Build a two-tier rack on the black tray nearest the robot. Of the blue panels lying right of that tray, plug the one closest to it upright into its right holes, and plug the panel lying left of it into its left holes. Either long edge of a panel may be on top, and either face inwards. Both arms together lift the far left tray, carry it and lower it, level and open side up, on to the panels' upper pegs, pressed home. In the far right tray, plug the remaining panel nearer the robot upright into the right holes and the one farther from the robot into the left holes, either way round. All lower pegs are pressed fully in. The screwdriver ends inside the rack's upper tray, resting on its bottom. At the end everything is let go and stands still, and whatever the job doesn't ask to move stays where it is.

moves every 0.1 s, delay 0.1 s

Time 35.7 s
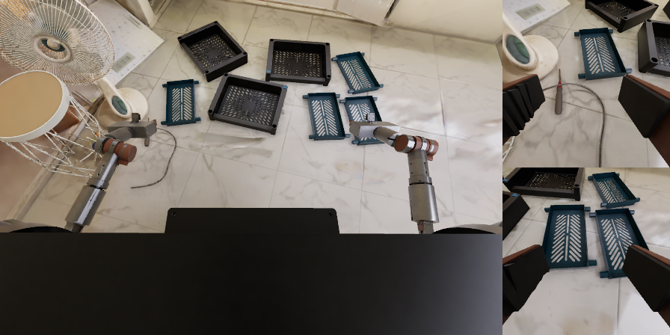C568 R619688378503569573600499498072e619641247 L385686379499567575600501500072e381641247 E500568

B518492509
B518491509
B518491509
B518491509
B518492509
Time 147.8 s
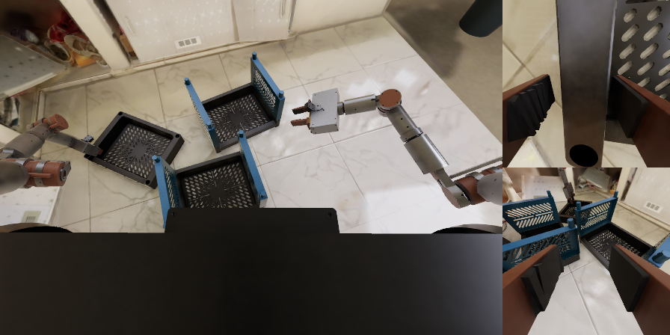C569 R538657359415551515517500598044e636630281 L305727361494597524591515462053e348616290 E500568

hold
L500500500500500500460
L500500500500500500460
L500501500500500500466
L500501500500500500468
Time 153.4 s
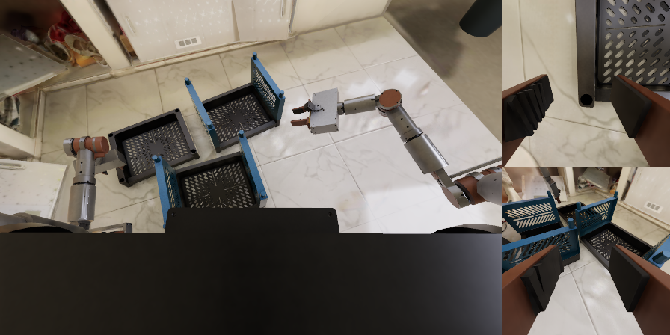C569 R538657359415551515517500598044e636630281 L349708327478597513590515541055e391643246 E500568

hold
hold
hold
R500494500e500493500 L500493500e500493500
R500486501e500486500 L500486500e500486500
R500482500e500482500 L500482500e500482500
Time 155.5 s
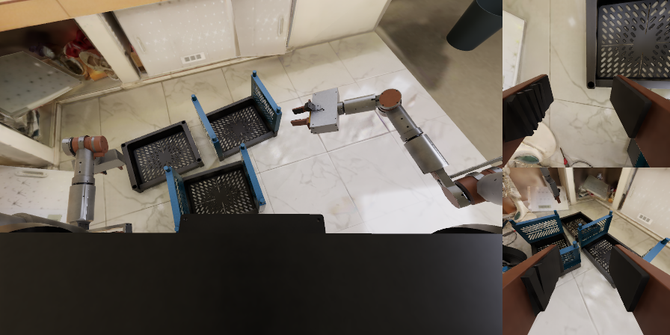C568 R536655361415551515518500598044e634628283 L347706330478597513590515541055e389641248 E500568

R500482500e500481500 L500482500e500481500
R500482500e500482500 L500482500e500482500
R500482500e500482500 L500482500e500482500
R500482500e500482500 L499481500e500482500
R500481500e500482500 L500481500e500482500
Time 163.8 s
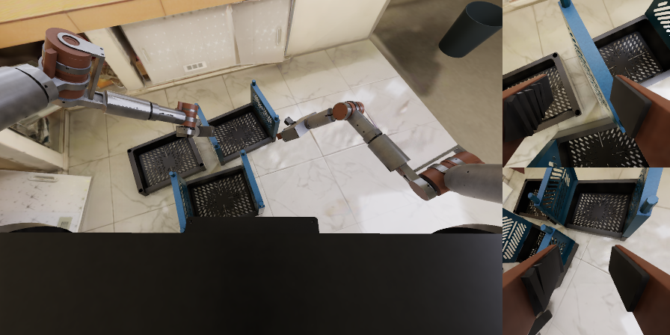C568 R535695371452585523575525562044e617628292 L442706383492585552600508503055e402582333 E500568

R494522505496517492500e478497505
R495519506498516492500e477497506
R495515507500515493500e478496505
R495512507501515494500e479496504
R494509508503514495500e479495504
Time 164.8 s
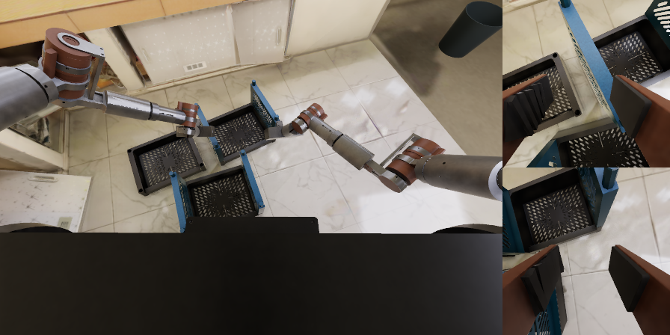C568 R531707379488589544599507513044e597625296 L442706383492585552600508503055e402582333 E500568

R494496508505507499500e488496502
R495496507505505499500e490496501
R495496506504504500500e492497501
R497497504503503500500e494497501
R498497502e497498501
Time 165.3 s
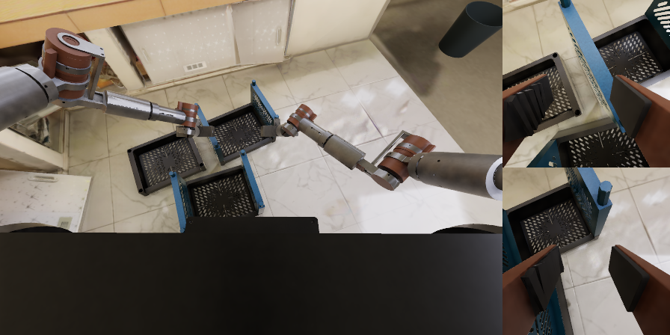C568 R529706383494585552600505503044e592623297 L442706383492585552600508503055e402582333 E500568

Re498499500
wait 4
B494501500
B489501500
B485501500
B481500500
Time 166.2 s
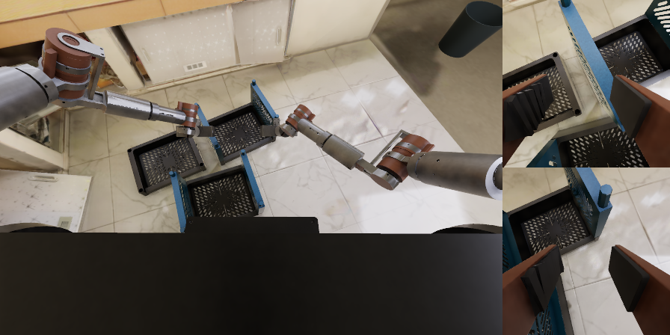C568 R529706382494585552600505503044e592623296 L442706382492585552600508503055e402582332 E500568

B480500500
B480500500
B480500500
B480500500
B480500500
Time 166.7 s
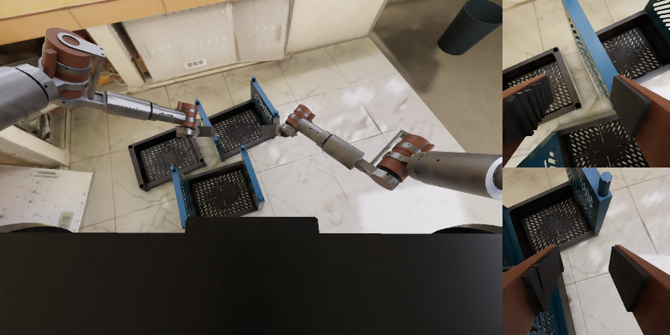C568 R524705374494585552600505504044e587622289 L437705374492585552600508503055e398581324 E500568

B480500500
B480501500
B480501500
B481501500
B481500500
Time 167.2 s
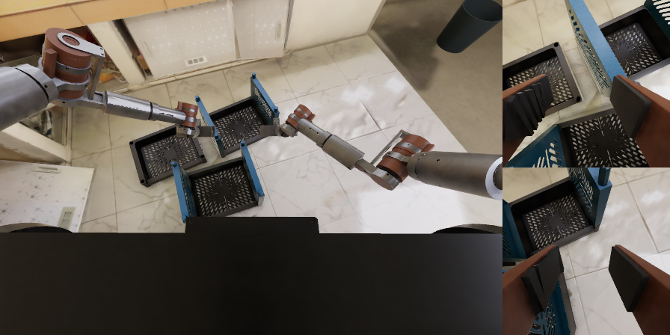C568 R524707381494585552600505504044e587624295 L437707380492585552600508503055e397583331 E500568

B481500500
B487503506
B493506512
B499508516
B503510519
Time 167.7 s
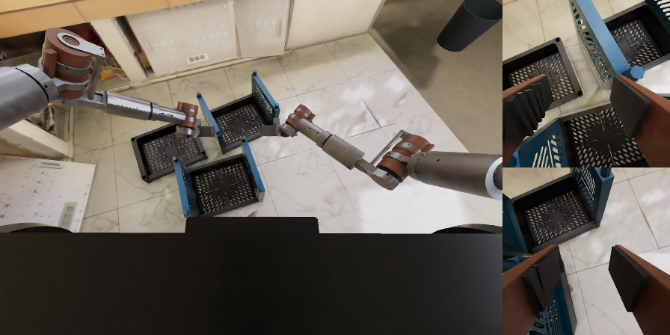C568 R522711376494585552600505504044e584628291 L435711376492585552600508503055e395587327 E500568

B505510520
B506511521
B506511521
B506511521
B506511521
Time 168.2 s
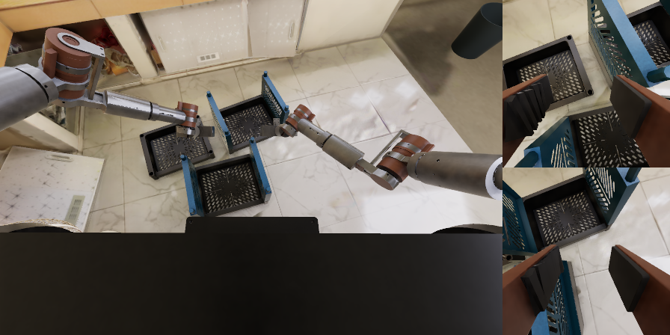C568 R525709380493585552600505505044e589626295 L439709379491585552600508504055e399585329 E500568

B506511521
B506511521
B506510521
B506510521
B506510522
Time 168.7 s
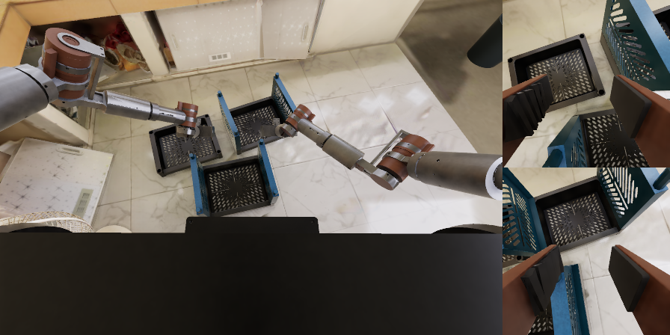C568 R519707378493585552600505505044e583624293 L433707377491585552600508504055e393583327 E500568

B506511522
B506511521
B506511521
B506511521
B506511521
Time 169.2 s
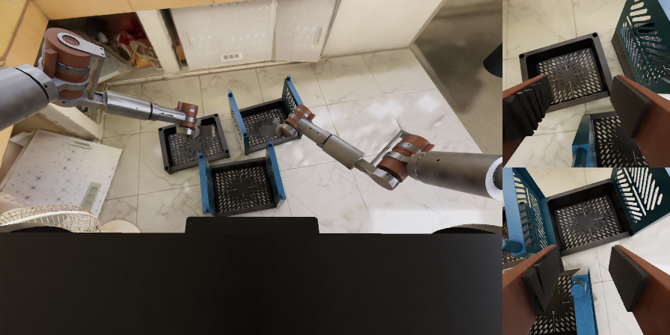C568 R525712378493585552600505505044e589629293 L438712377491585552600508504055e399588327 E500568

B506511521
B506511521
B506511521
B506510522
B506510522
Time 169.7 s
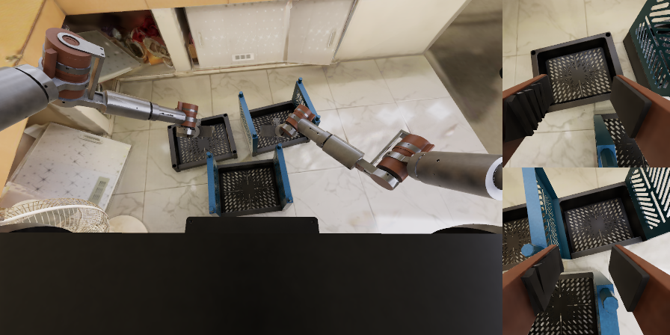C568 R524707379493585552600505504044e587624294 L437707379492585552600508504055e398583329 E500568

B506510521
B506511521
B506511521
B506511521
B506511521
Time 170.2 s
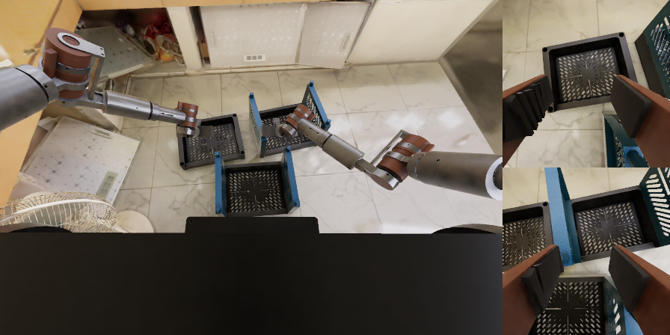C568 R522709379493585552600505505044e587627294 L436710377491585552600508505055e397586327 E500568

B506511521
B507511521
B507510521
B507510521
B506510522
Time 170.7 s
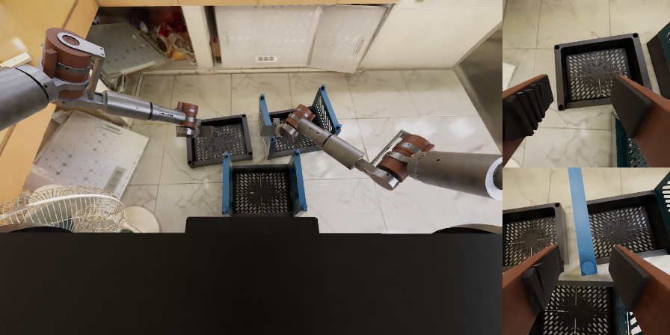C568 R524710382493585552600505504044e588627297 L438710381492585552600508504055e398586331 E500568

B506511522
B506511522
B506511521
B506511521
B506511521
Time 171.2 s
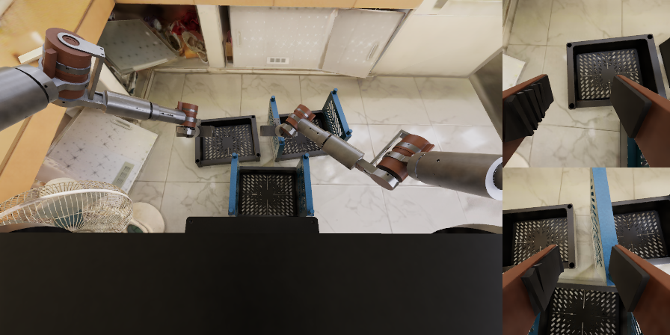C568 R526706381494585552600505504044e589623295 L440706380492585552600508503055e400582331 E500568

B506510521
B506510521
B507510521
B505508516
B504505510
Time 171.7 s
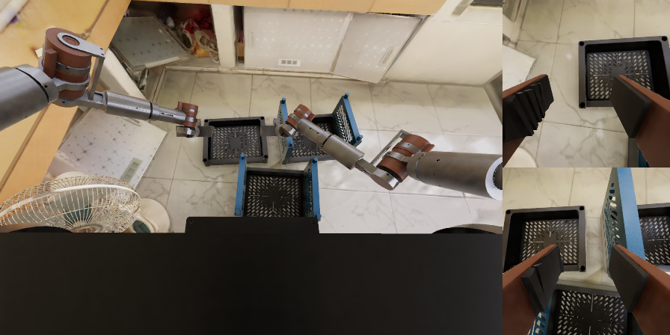C568 R522709380493585552600505504044e587626294 L436709379492585552600508504055e398585329 E500568

B502503505
hold
hold
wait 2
R500507500e499506500 L500507500e500507500
R500514500e499513500 L500514500e500514500
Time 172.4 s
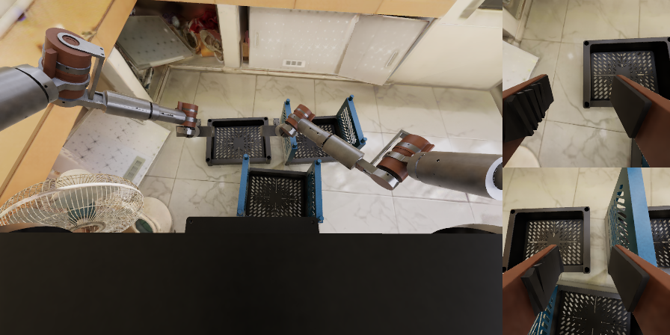C568 R521705377493585552600505504044e584623292 L435705377492585552600508504055e395582327 E500568

R500518500e499518500 L500518500e500518500
R500518500e500519500 L500518500e500518500
R500518500e500519500 L500518499e500518500
R500518500e500518500 L499519500e500518500
R500518500e500518500 L500519500e500519500
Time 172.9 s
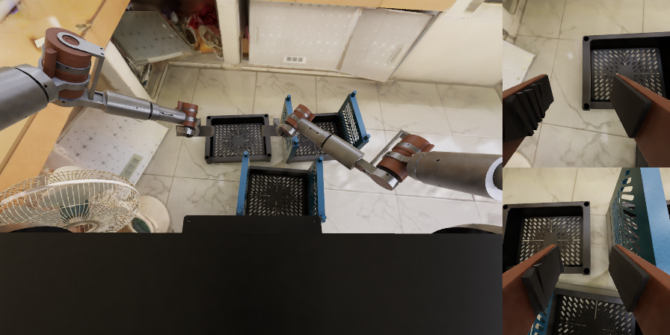C568 R526710379494585552600505503044e589627293 L440710380492585553600508502055e400586330 E500568

R500519500e500519500 L500518500e500519500
R500519500e500519500 L500518500e500518500
R500518500e500518500 L500518500e500518500
R500518500e500518500 L500518500e500518500
R500518500e500518500 L500519500e500518500
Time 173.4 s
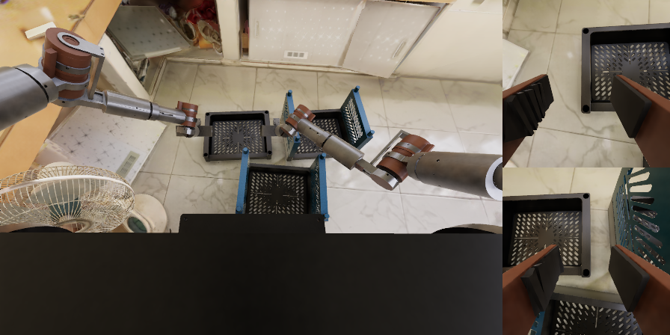C568 R524710379494585552600505504044e587627293 L437710379492585553600508503055e398586329 E500568

R500518500e500518500 L500519500e500519500
R500519500e500518500 L500518500e500518500
R500519500e499518500 L500518500e500518500
R500518500e500519500 L500518500e500518500
R500518500e500519501 L500518500e500518500
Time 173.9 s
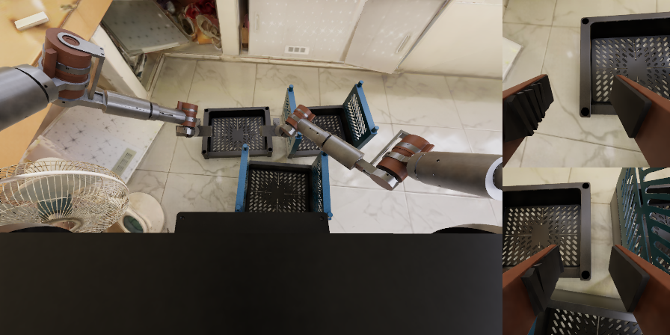C568 R526709380493585552600505504044e590626294 L440709380491585553600508504055e401585330 E500568

R500519500e500519500 L499518501e500519500
R500518500e500518500 L499519500e500519500
R500518500e500518500 L500519500e500519500
R500518500e500518500 L500518500e500518500
R500519500e500519500 L500518500e500518500
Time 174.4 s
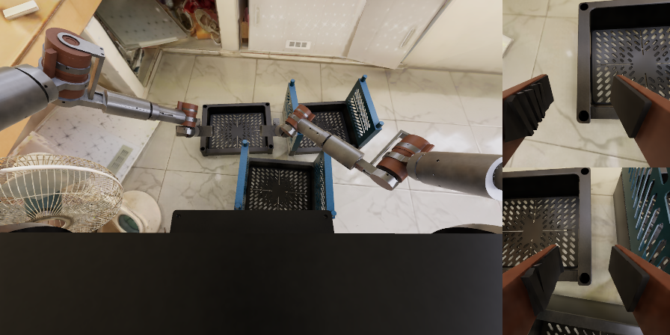C568 R525708382493585552600505505044e589625297 L439708382491585552600508504055e400584331 E500568

R500519500e500519500 L500518500e500518500
R500518500e500518500 L500519500e500519500
R500518500e500518500 L500519500e500519500
R500512500e500512500 L500512500e500512500
R500507500e500506500 L500506500e500506500
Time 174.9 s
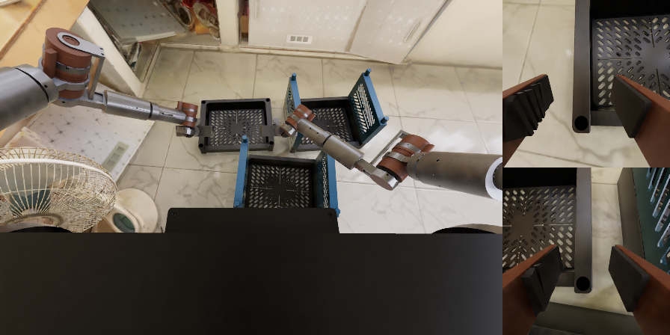C569 R522711379494585552600505503044e584627293 L435711379492585552600508503055e395586329 E500568

R500503500e500504500 L500503500e500503500
R500503500e500505500 L500503500e500503501
R500503500e501505501 L500503500e500503501
R500503500e502506501 L500503500e499503502
R500504501e501505501 L500504499e500504501
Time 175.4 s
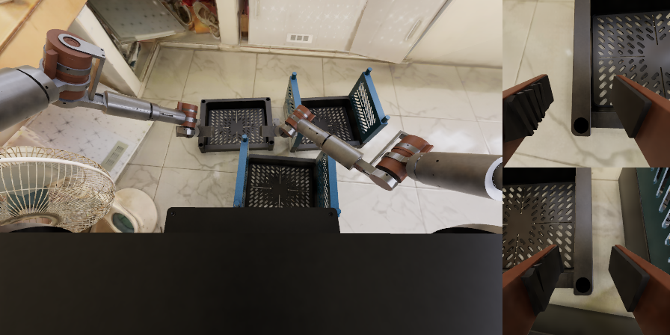C569 R521710379494585552600506503044e584627293 L435711379492585552600508503055e395587329 E500568

R500503500e500504500 L500503500e500503501
R500503500e501505500 L500503500e500503501
R500503500e501506501 L500503500e499503501
R500503500e501505501 L500504500e500504500
R500503500e500504500 L500503500e500503500
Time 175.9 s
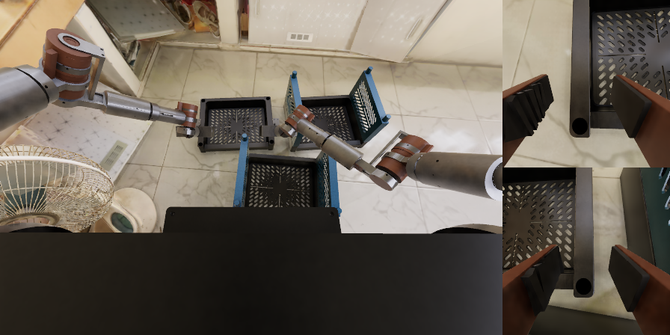C568 R528713382493585552600506504044e591630297 L442713383492585552600508503055e402589333 E500568

R500503500e500505501 L500503500e500503501
R500503500e501506501 L500503500e500503501
R500503500e500504501 L500503500e500503500
Re500502500 Le500501500
Re500502500 Le500501500
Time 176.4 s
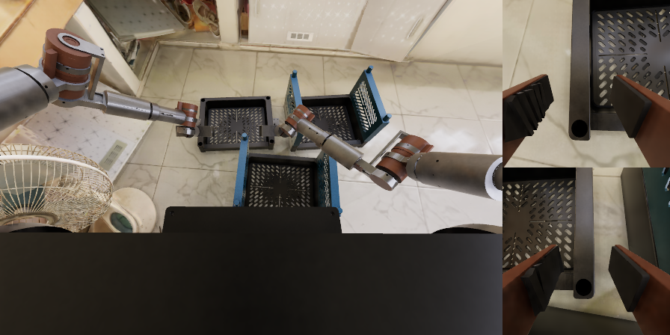C568 R528712382493585552600506504044e590629297 L442713382492585552600508503055e402589332 E500568

Re500501501 Le500501500
Re500501501 Le500501500
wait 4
R498503503500500500505 L497504502
R496507506500500500505 L494506504
R496511505500500500506 L492511505
R497514504500500500505 L492516505500499500500
R499516502 L495517502
R500515501 L499516500
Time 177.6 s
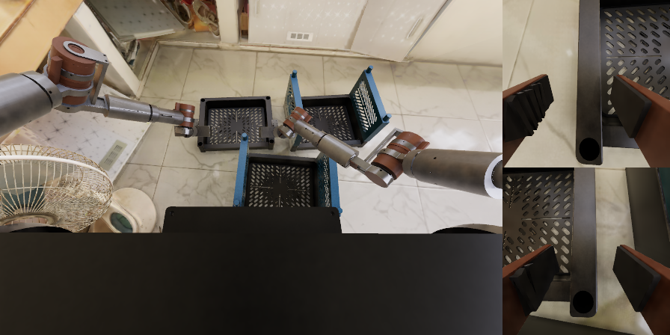C568 R527719384494585552600505504053e586627299 L438718385491584553600508504055e402593330 E500568

R500514500 L500516499e501518491
R499514500 L500516499e501518491
R499513499 L501515498
R499510499 L500512499
R500507500 L501508499
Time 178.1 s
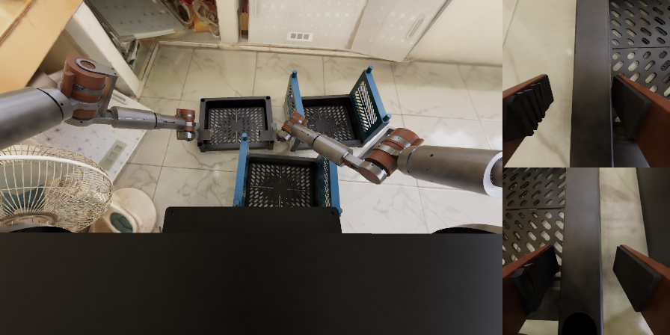C568 R527726384494585552600505504053e581624300 L438725385491585553600508505055e403600327 E500568

R500504500 L500505499
L500503499
hold
hold
hold
R500501501500500500460 L500500500500500500460
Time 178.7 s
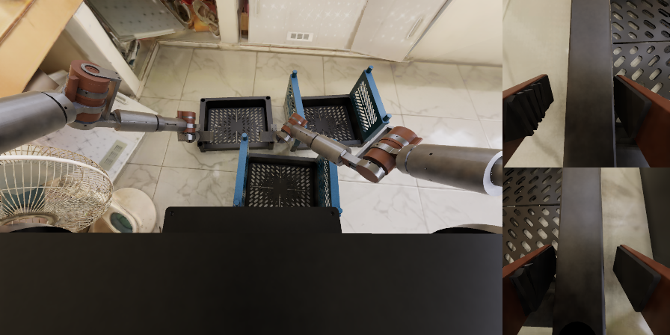C568 R527726384494585552600505504053e580623300 L438726385491585552600508505055e404601326 E500568

R500501501500500500460 L500500500500500500460
R499500500501500500466 L500501500500500500464
R500500500500500500469 L500501500500500501470
R500501500500500500469 L500501501500500501470
R500501500500500500469 L500501500500501500470
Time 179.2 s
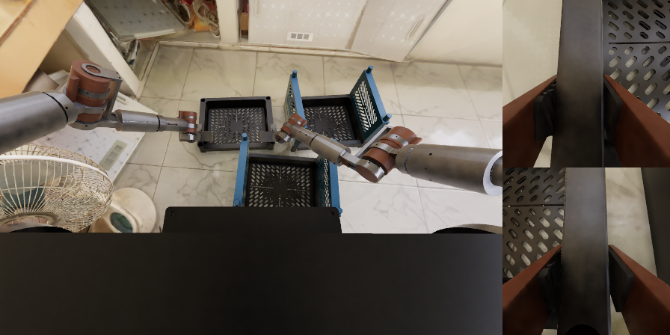C568 R527726384494585552600504505032e579623300 L440726385492585552600507505031e405601326 E500568

hold
hold
hold
hold
R500493500e500494500 L499493500e500494500
R500486500e500487500 L499486500e500487500
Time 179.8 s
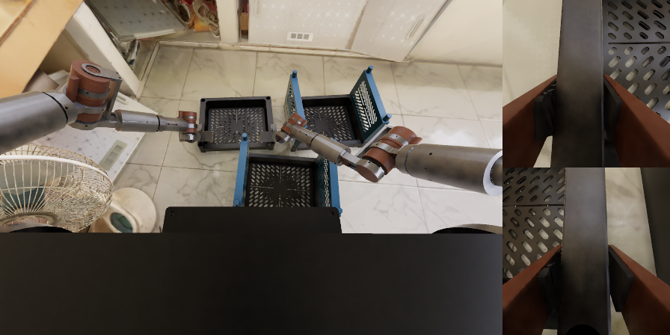C568 R527726384494585552600505504032e579622300 L440726384492585552600506505031e405600326 E500568

R500482500e500482500 L499482500e500482500
R500482500e500482500 L500482501e501482500
R500482500e500482500 L500482500e501482500
R500481500e500482500 L499481500e500482500
R500481500e500482500 L499481500e500482500
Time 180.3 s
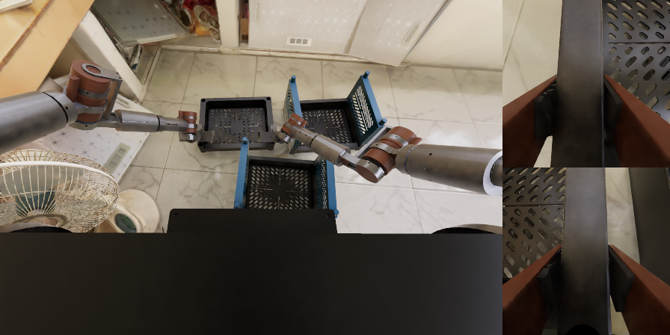C569 R523724377493585552600505505032e577620294 L437723377492585552600506506031e402598318 E500568

R500482500e500482500 L499482500e500482500
R499482500e500482500 L499482500e500482500
R500482500e500482500 L500482500e500482500
R500481500e500481500 L500482500e500482500
R500481500e500481500 L499482500e500482500
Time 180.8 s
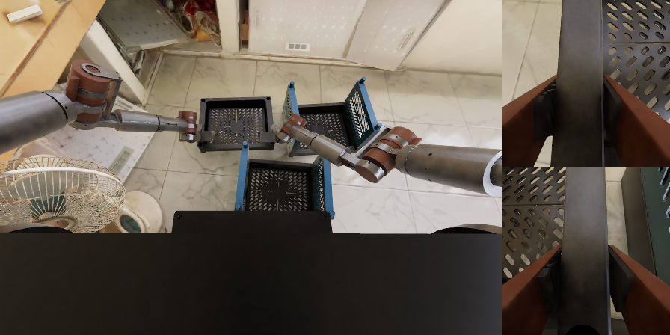C568 R527721384494585552600505504032e579617300 L440720384493585552600506504031e405595326 E500568

R500482500e500482500 L499481500e500481500
R500482500e500482500 L499481500e500482500
R500481500e500482500 L499482501e500482500
R500481500e500481500 L500482500e500482500
R500482500e500481500 L500481500e500482500
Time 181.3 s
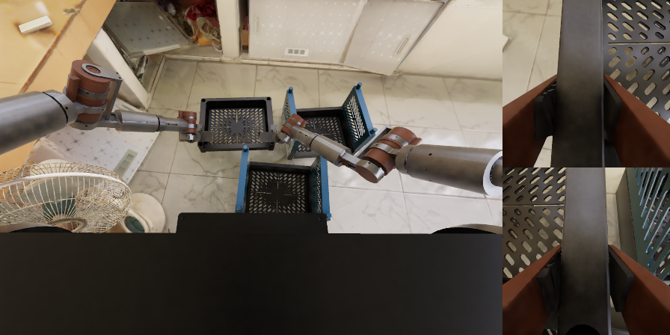C569 R522724380494585552600505504032e575620296 L436723381492585552600506504031e400598322 E500568

R500482501e500482500 L499482500e500482500
R500481500e500482500 L499482500e500482500
R500481500e500482500 L499482500e500482500
R500481500e500481500 L499481500e500481500
R500482500e500482500 L499481500e500482500
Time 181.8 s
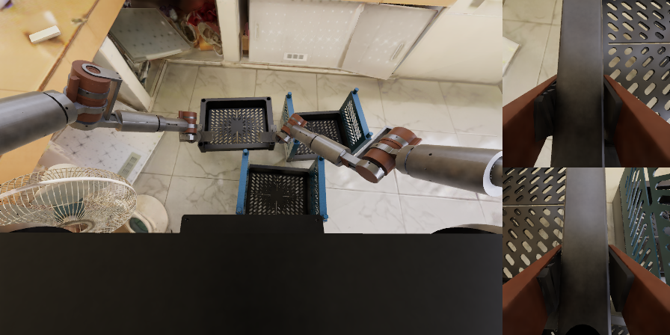C568 R524721387494585552600504505032e577617303 L437720387492585552600506505031e402595328 E500568

R500482500e500482500 L499482500e500482500
R500482500e500482500 L499482500e500482500
R500482500e500482500 L499481501e500482500
R500481500e500482501 L499482500e500482500
R500483500e500483501 L500484500e500484500
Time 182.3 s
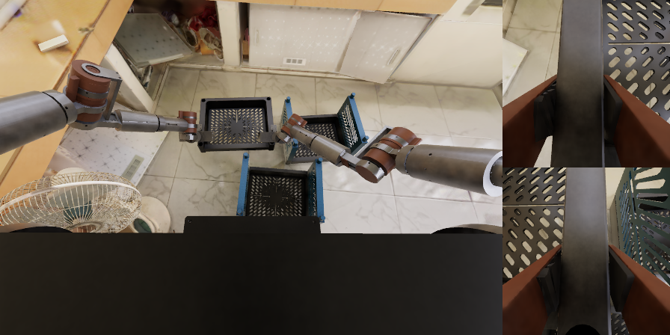C568 R525719383494585552600505504032e577616299 L438718383492585552600506504031e403594325 E500568

R500490500e500490500 L499490500e500491500
R500496501e499497500 L499496500e500496500
Re499499500 Le500499500
Re500499500 Le500500500
Re500499500 Le500500500
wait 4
R500491501 L499491501
R499483502 L499483502
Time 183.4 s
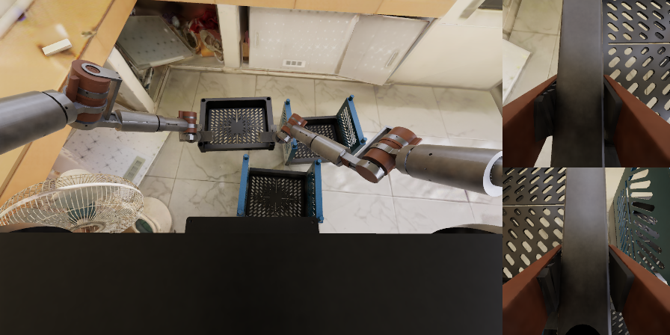C568 R520718378494585552600504505032e574616295 L433718378492585552600506505031e396591321 E500568

R499469503 L499469505
R500458504 L499457507
R499460505 L499458507
R499466505 L499464507
R500477503 L499476504e485488504
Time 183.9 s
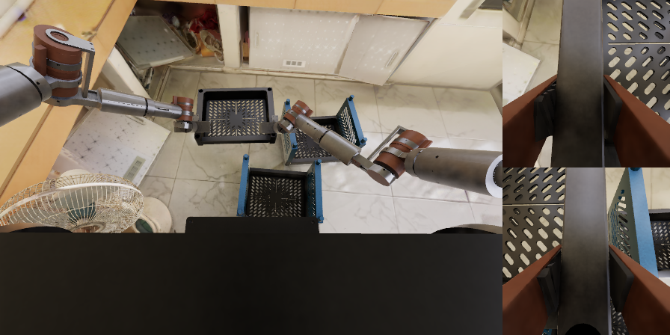C568 R520701380494586551600504504032e582620294 L433700381492585552600506504031e391580327 E500568

R499485502 L499485502e486497500
R499493501 L499494501
R499497501 L499498501
hold
hold
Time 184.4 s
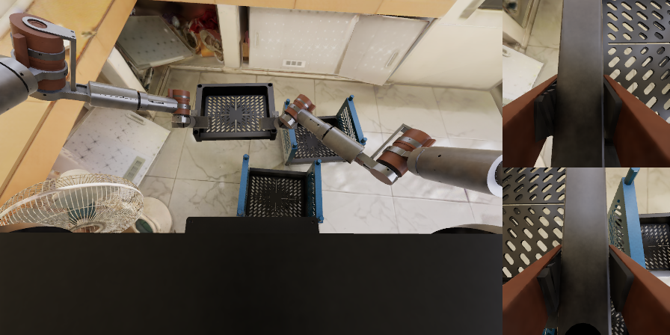C568 R520697380494585552600505504032e584620294 L433696381492585552600506504031e388577328 E500568

B496498499
B492496498
B488493497
B485491496
B484490496
B483490495
B483490495
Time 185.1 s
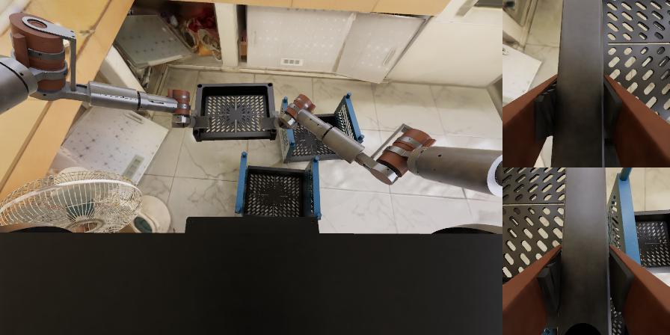C568 R525700381494585552600505503032e589623295 L439699383493585552600506504031e392580330 E500568

B483490495
B483490495
B483490496
B483490496
B483490496
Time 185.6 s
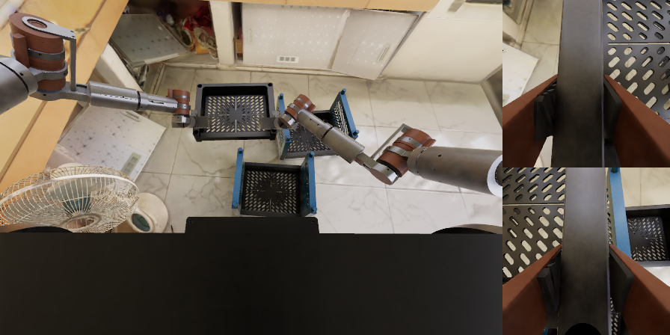C567 R526699391495585552600505502032e588621304 L439697393493585552600506503031e393579341 E500568

B483490495
B483489495
B484489495
B484489495
B484490496
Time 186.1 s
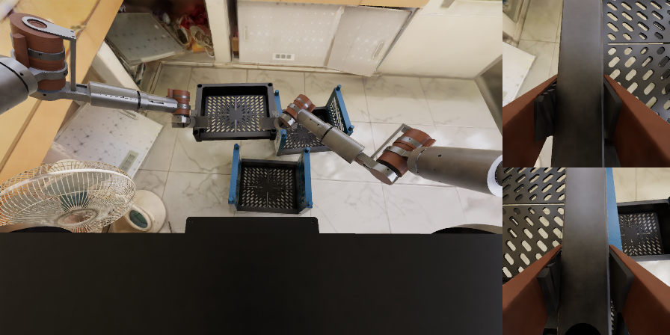C568 R526700383494585552600504504032e590623297 L439699384492585552600506505031e393581330 E500568

B483490496
B483490495
B483490495
B483490495
B483490495
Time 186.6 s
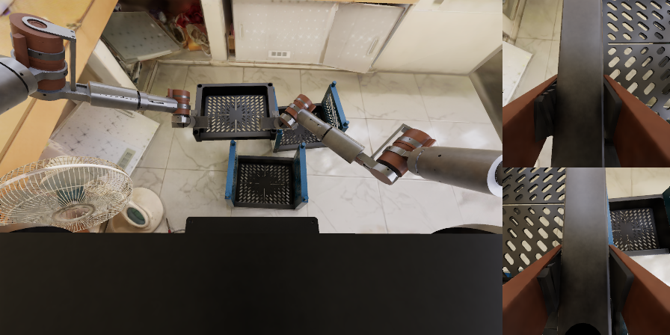C567 R526699382494585552600504504032e590621296 L439698383492585552600506504031e393579330 E500568

B483490496
B483490496
B483490495
B484490495
B484490495
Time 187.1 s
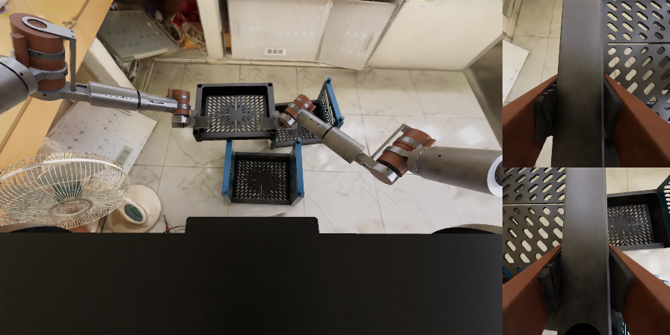C568 R524700384495585552600504503032e587622297 L437699385493585552600506503031e391580332 E500568

B484489495
B483489496
B483489496
B483490495
B483490495
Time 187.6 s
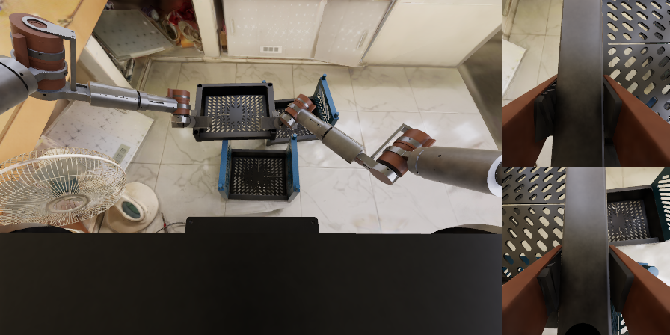C568 R523703378494585552600504504032e587626292 L436702379492585552600506504031e390584325 E500568

B483490495
B483490495
B483490495
B483490496
B484490496
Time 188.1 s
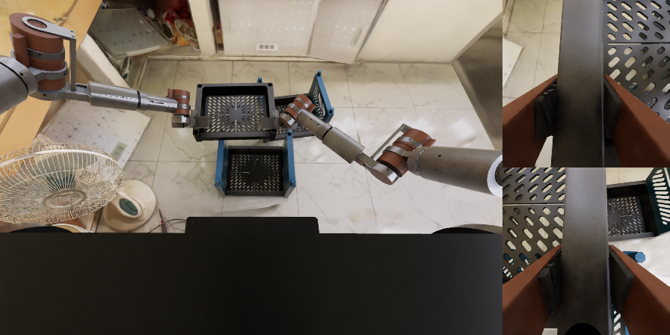C568 R525699386494585552600504504032e588622301 L438698387492585552600506504031e392580334 E500568

B488492497
B492495498
B496497498
hold
hold
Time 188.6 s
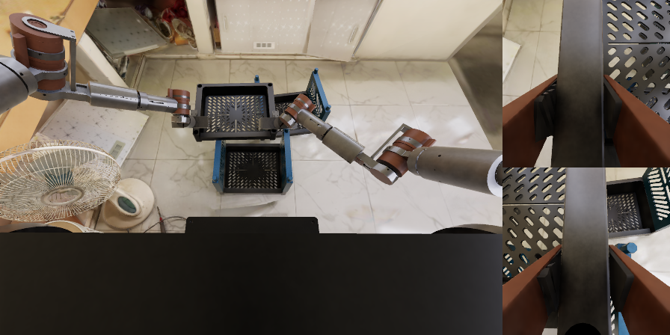C568 R529701383495585552600504503032e592624296 L442700385493585552600506503031e395581332 E500568

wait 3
R503499492 L503499493
R507498484500501500490 L506499485
R512498470 L512500472500501499490
R517497459500501499490 L517501462e496511496
R519497454 L519501458500502499490e497515494
